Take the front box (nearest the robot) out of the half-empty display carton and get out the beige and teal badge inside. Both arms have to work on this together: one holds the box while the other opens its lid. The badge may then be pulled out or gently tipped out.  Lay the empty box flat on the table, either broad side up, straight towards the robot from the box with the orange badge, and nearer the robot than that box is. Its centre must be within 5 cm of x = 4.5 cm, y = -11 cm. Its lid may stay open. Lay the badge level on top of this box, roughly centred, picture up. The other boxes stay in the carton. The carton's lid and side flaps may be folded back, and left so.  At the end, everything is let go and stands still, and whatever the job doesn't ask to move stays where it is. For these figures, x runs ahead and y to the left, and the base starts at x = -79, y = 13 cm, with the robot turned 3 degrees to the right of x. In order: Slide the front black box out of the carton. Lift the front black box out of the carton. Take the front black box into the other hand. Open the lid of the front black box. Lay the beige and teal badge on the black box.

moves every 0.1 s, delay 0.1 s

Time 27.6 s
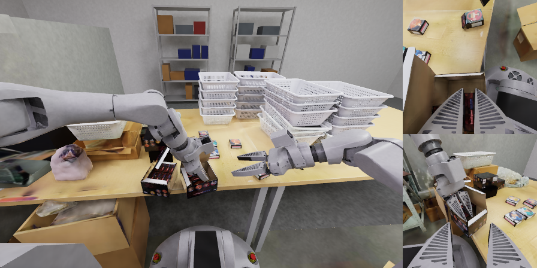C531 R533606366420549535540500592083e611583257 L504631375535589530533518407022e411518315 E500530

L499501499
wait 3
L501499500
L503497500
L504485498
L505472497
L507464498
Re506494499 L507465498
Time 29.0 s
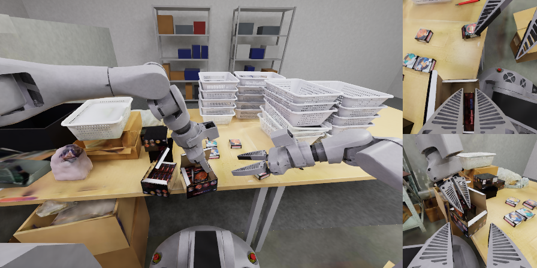C531 R533605366420549535540500592083e613581257 L506614372535589529530519406022e410509314 E500530

R503497500505498499500 L509475495515535498500
R505491500511496499500 L509477494515535497500
R508490500514495498500 L509478494514535497500
R508492498514495498500e506496487 L508479494514535497500
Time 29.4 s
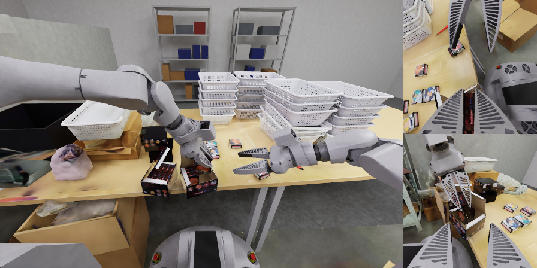C531 R533601366419545536536490593083e613581255 L508608371550583526485538409022e403504307 E500530

R508492499514494498500e506495489 L506479496514535497500e487508490
R509492500514494498500 L505481496514534497500e493511496
R510491500514495497500 L505486494513534498500
R509490500514495498500 L505486493513535498500
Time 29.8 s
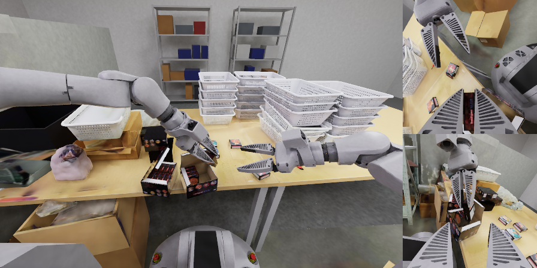C531 R536596366416538539527468591083e615580251 L511600370563577512443556441022e399506304 E500530

R508491499514494498500 L506487493518532495500
R508491500514495498500e505495498 L506491493522529492500
R508489501515495498500e507493499 L506493492522528490500
R508490500514494498500 L505493492522528490500
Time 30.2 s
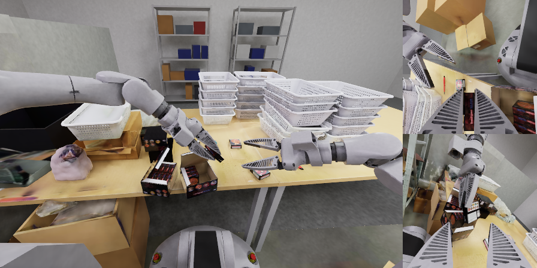C531 R539591366414532539520451585083e614581250 L514596369571570506432571483022e400509306 E500530

R507491500514494498500 L506494490522528490500
R507490501515494498500 L506494488521528490500e505522506
R506489500514494498500e503496508 L506495488521528490500e506523507
R507489501514495498500e506493509 L506498486520528490500
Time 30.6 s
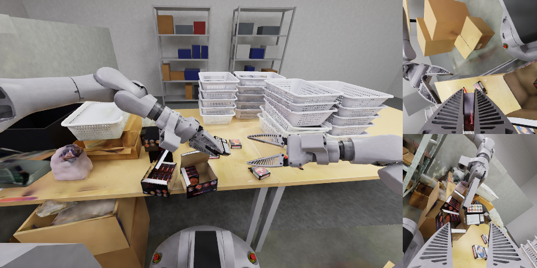C531 R541586365411526537512434575083e614580252 L516591369581559498445576534022e401515308 E500530

R506493502509497498500 L507496487522530490500
R502498502503499499500 L507492488525533489500
R500502501 L506492491518523491500
R500503501e505495499 L504493492509513495500
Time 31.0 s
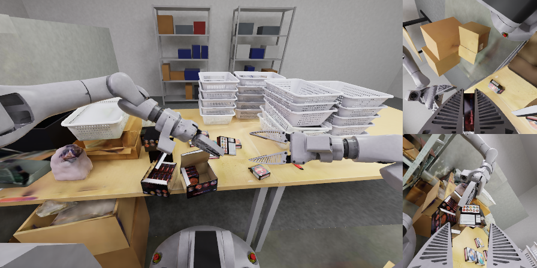C531 R543583365410523536509427568083e616579254 L519590365584552484473566571022e404519311 E500530

R500503501e505495500 L502495498502504498500
R501502500 L501497501
R501502500 L501498501
L501498501
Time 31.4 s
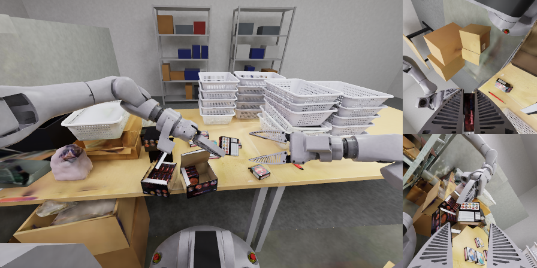C531 R543583366410524536508427568083e617578254 L519589364584551482477565572022e405519311 E500530

L501498501
L501498501
L500498501
L500498501
L500498501
L500498501
L500498501
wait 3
R489501503498503497500
R480502505497505494500
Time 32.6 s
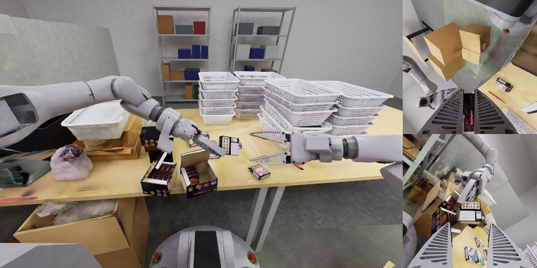C531 R542584366410524537509427568083e617577254 L519589364584550482477565572022e405519311 E500530

R479505503497505493500
R485507503498502496500
R489507504
R491505506
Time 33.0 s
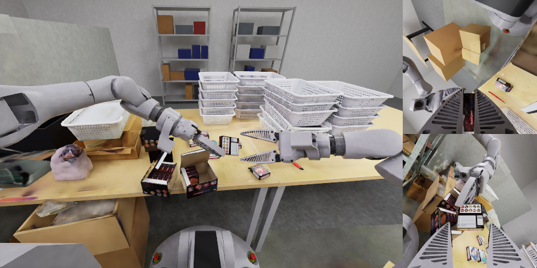C531 R534585367413530540508430571083e619576252 L519589364584550482477565572022e405519311 E500530

R496501505
R496501503
R495503504
R494503504
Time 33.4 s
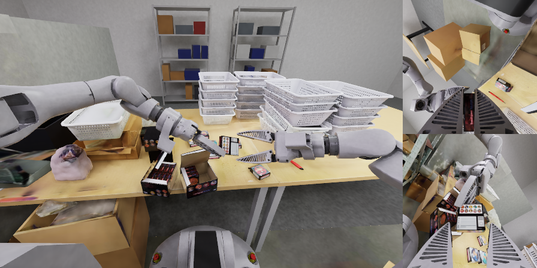C531 R532586369413530540508430571083e618576253 L519589364584550482477565572022e405519311 E500530

R495502504
R495502504
R495502503
R497501503501501499494
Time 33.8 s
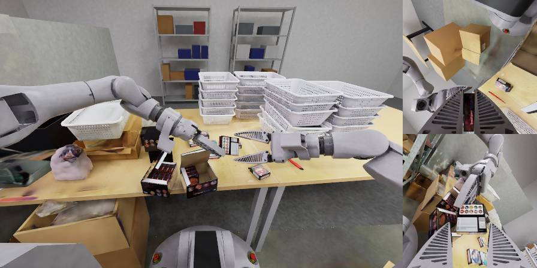C531 R530587370413530540508429570083e617577254 L519589364584550482477565573022e405519311 E500530

R499500502501501499494
R500501500500500499488
R501502500500500499488
R501501501500500499488
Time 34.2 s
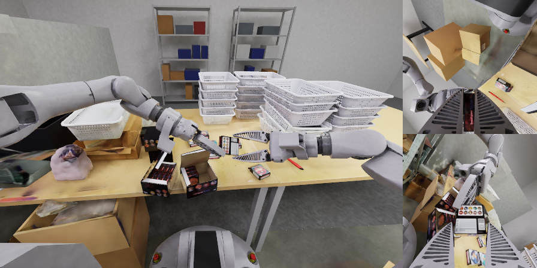C531 R529587370414530540508429570071e617577255 L519589364584551482477565573022e405519311 E500530

R501501501500500499488
R501501501500500499488
R501501501500500499494
R501502501500500499494
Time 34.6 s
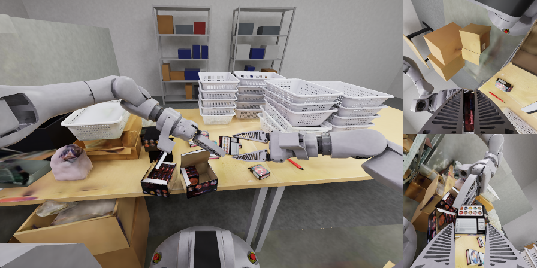C531 R529587370414530540508429570068e617577255 L519589364584550482477565573022e405519311 E500530

R501502501500500499494
R501501500500501499504
R501501500
R501501501
